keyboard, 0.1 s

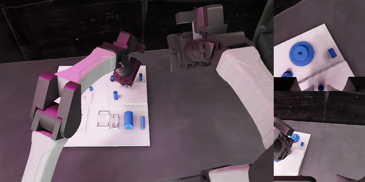R 150 486 503, -16 66 73, 98 0 22, 73. L -35 670 579, 21 86 47, 91 1 -42, 28. Camera 706, 1 77 63, 100 -1 0

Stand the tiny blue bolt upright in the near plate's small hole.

L> w1
